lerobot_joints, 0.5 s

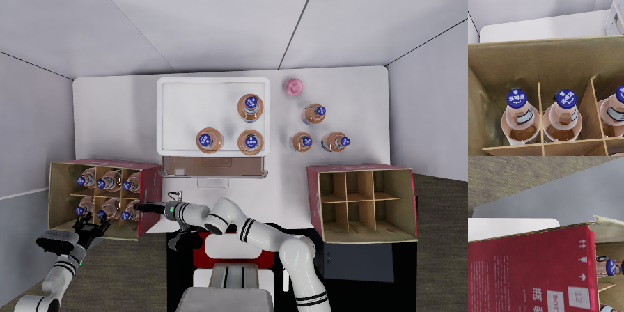R joints 88 107 -152 -56 120 25 -130, 308 253 273, 1 77 -64, 6 64 76, 45. L joints 15 -83 61 123 -65 -89 4, 271 403 278, 49 -6 -87, -10 -99 1, 44. Camera 483 -62 1400, -2 3 -100, -2 -100 -3
{"right_j1.pos": 87.7, "right_j2.pos": 107.0, "right_j3.pos": -152.1, "right_j4.pos": -56.1, "right_j5.pos": 120.2, "right_j6.pos": 25.4, "right_j7.pos": -130.1, "right_grip.pos": 71, "left_j1.pos": 14.9, "left_j2.pos": -83.4, "left_j3.pos": 61.4, "left_j4.pos": 123.5, "left_j5.pos": -65.3, "left_j6.pos": -88.5, "left_j7.pos": 4.5, "left_grip.pos": 70}

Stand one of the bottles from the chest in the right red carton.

{"right_j1.pos": 89.1, "right_j2.pos": 100.4, "right_j3.pos": -153.9, "right_j4.pos": -63.5, "right_j5.pos": 119.9, "right_j6.pos": 24.4, "right_j7.pos": -125.0, "right_grip.pos": 72, "left_j1.pos": 13.5, "left_j2.pos": -79.5, "left_j3.pos": 58.0, "left_j4.pos": 124.8, "left_j5.pos": -69.6, "left_j6.pos": -91.5, "left_j7.pos": 1.3, "left_grip.pos": 72}
